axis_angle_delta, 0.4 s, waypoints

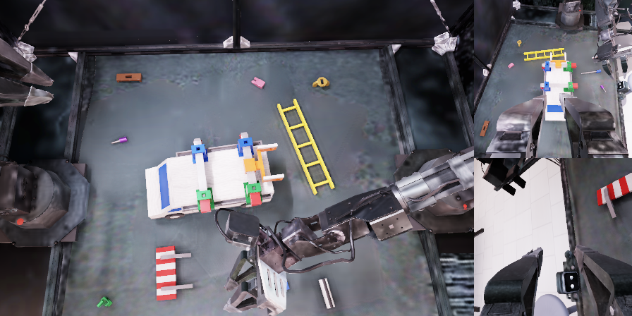R -213 36 184, -40 74 -54, 76 -5 -64, 31. L 30 244 473, 9 -75 -66, -99 -13 1, 15. Camera -188 29 822, 34 -2 -94, -3 -100 1

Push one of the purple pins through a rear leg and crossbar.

right position: -1.1 -2.3 -4.6; rotation: -0.01 -0.72 0.69 28.4; gripper: 3.1
left position: 0.0 0.0 0.0; rotation: -0.20 0.74 0.64 0.1; gripper: 1.5
